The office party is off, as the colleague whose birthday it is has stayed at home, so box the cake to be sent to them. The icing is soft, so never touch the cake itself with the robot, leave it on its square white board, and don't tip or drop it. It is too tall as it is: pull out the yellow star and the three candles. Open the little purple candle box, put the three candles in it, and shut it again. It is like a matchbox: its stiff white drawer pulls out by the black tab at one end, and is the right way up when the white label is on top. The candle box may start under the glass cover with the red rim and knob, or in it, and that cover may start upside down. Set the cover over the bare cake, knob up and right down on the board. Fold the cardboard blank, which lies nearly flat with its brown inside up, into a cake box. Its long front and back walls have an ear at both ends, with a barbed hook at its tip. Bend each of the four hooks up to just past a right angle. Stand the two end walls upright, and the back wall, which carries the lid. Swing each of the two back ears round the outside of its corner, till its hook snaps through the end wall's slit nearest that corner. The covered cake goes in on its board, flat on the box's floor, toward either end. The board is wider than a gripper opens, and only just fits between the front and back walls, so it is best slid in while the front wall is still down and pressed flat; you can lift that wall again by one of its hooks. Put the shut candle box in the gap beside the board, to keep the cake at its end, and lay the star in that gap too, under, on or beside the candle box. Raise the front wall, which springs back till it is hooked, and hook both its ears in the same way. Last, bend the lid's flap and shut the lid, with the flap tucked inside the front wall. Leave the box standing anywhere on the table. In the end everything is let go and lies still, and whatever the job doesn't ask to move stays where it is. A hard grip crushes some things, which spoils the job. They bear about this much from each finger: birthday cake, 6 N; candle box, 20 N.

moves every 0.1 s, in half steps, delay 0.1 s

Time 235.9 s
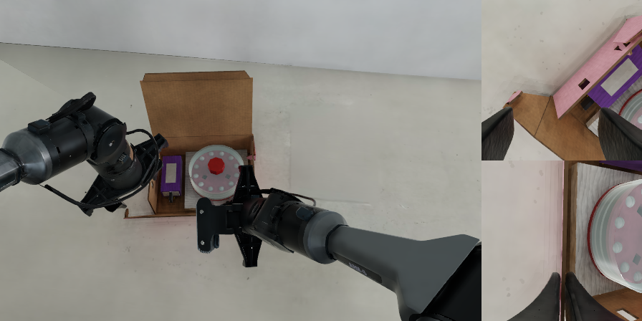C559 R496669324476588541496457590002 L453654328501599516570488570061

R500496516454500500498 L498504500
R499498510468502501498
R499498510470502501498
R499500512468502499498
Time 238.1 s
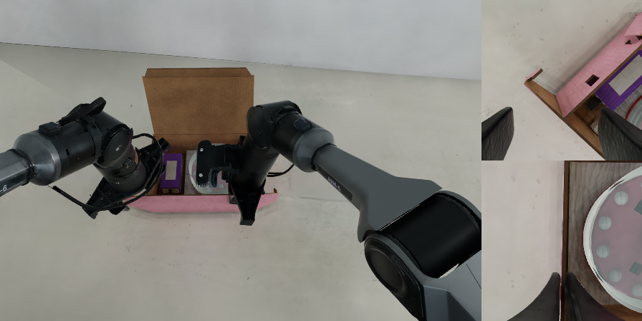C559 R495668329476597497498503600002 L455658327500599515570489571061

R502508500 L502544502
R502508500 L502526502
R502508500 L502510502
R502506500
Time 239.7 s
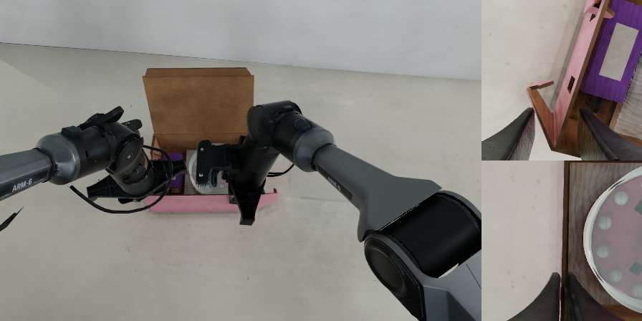C559 R495668329475597497498503600002 L456664331501599516597495525029

R502506500 L497500506499546508495
R504506500 L498502504497534506493
R504506500 L500502504496522504495
R502506500 L502502504496512502493
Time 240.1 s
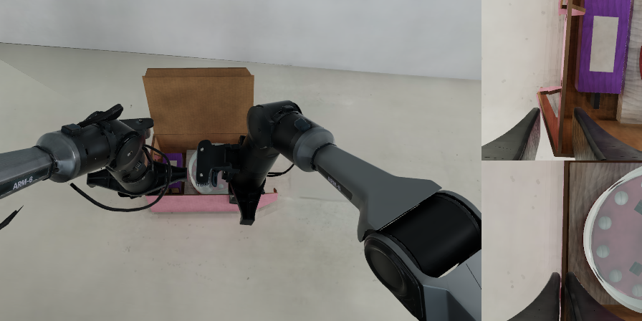C559 R495668329475597497498503600002 L456664332501599516600499503021

R502506500 L504500504498508502495
R502506498 L504500504498504500482
R502506500 L502498504498502500484
R502506498 L500498500
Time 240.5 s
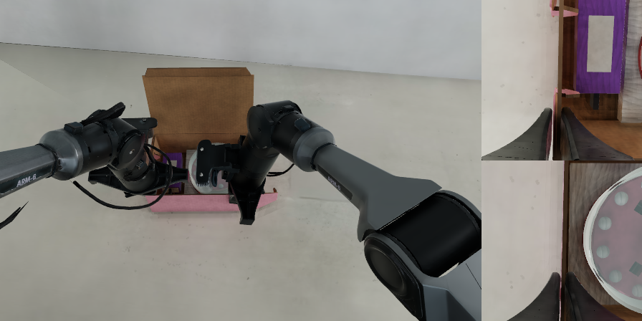C559 R495668329475597497498503600003 L456665332501599515600500499005

R504506498
R504506498
R502506498
R504506498
R504506498
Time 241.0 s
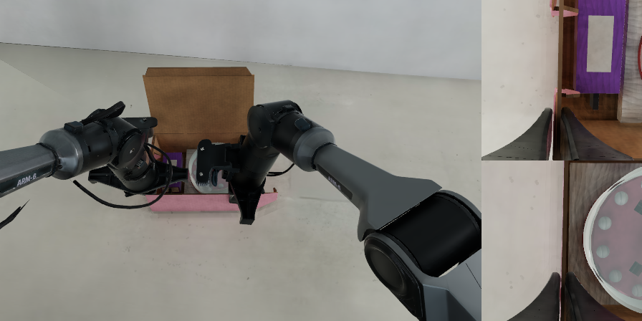C559 R495668329475597497498503600003 L456665332501599515600500499005

R504506498
R504506498
R504506498
R504506498
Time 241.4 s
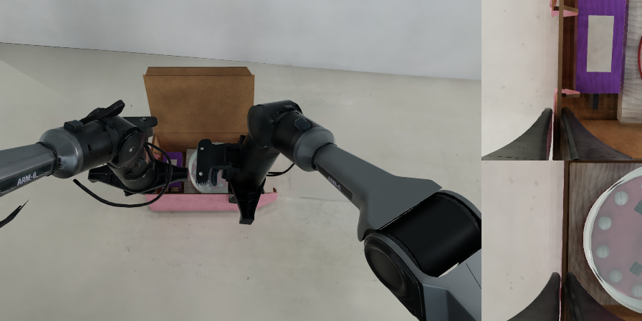C559 R495668329475597497499503600002 L456664332501599515600500499005

R504506498
R504506498498498498516
R504506498498498496516
R504504498500498498512
R496486500
R494480501506496501500
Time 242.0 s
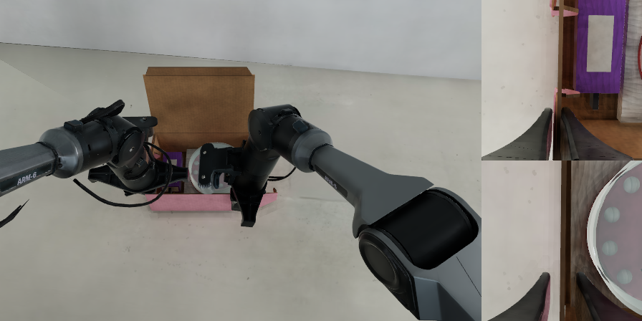C559 R496672329477597494500506600017 L456664332501599515600500499005

R494480501
R494484501
R496460498
R496434498
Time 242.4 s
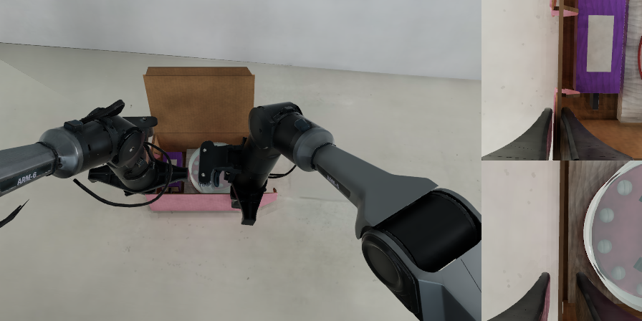C559 R496669330476597496499504600017 L456664332501599515600500499005

R506440499509500489500
R514456501516500480500
R522476500521502472500
R526484499523502470500
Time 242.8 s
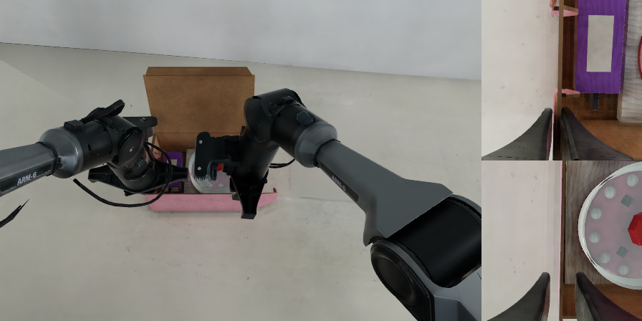C559 R497661330482598502499498600017 L456664332501599515600500499005

R528488499523502470500
R528490499523502470500
R520494500515548485512
R510498501506592503512
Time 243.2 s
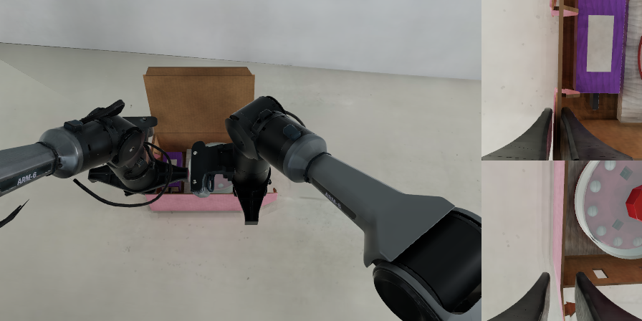C559 R502658330499599514500486599020 L456664332501599515600500499005

R502500502502626518517
R502500502500636522512
R500500502500638524517
R500500502500638524512
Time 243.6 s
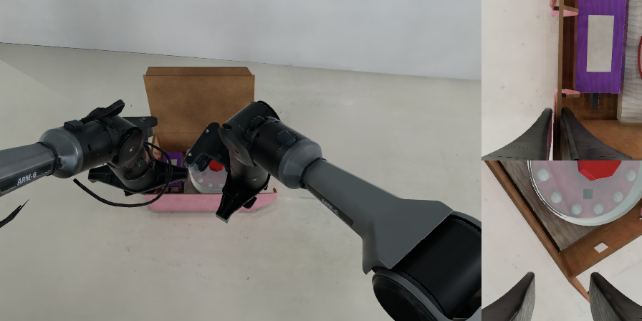C559 R503658329503599515560486579041 L456664332501599515600500499005

R500500502500638524517
R500500502500638524512
R500500500500640524507
R500500500500640524500
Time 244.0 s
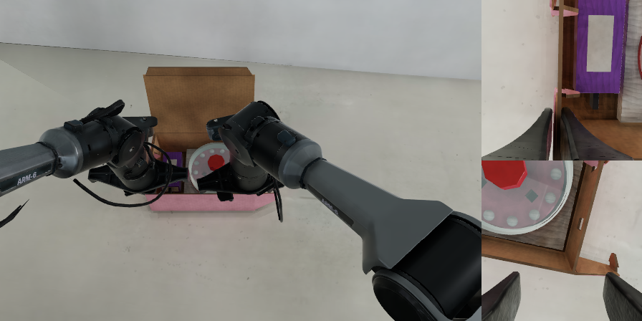C559 R503658328503599514599495513060 L456664332501599515600500499005

R498500500500640524500
R498500502500638524500
R508500501502594516500
R516500500501548508500
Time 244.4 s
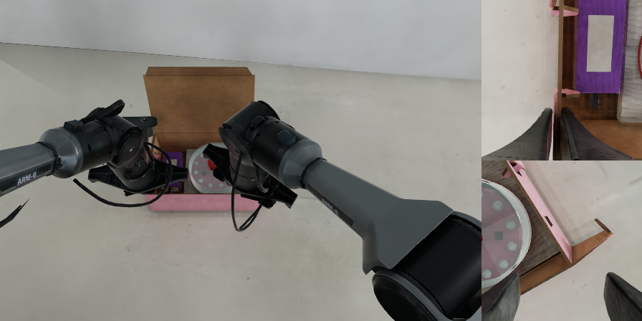C559 R502658327502599512580506440061 L456664332501599515600500499005

R520500500502514502500
R522500502
R522500504
R523500506
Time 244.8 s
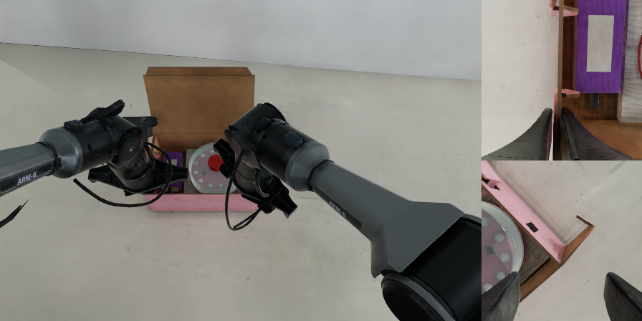C559 R504658326502599512571507430061 L456664332501599515600500499005

R523500506
R519502506
R513502505
R507502505
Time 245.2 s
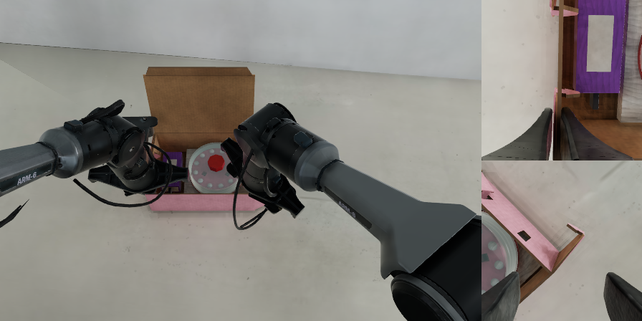C559 R507658326502599513570508429061 L456664332501599515600500499005

R505502506
R505502506
R505502506
R504500504
R504502502
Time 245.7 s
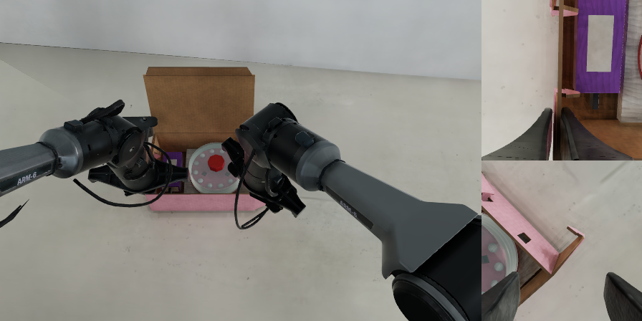C559 R507658327502599513571508430061 L456664332501599515600500499005

hold
hold
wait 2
R490518505
R483538510
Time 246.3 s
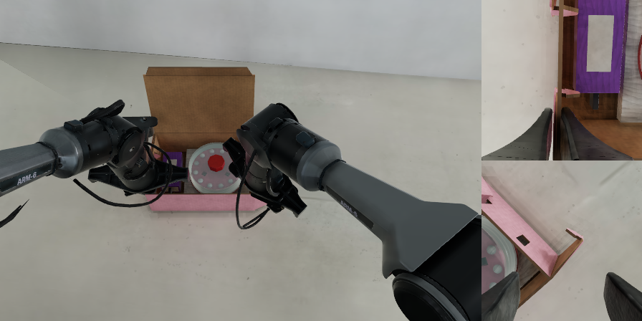C559 R507658327502599513571508430061 L456664332501599515600500499005

R485554508
R488562503
R492556499
R494538497
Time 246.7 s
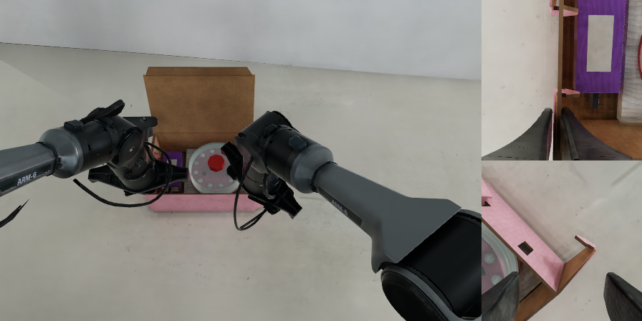C559 R506664329502599514571509430061 L456664332501599515600500499005

R493524495
R495514494
R495514494
R496512498496486496489
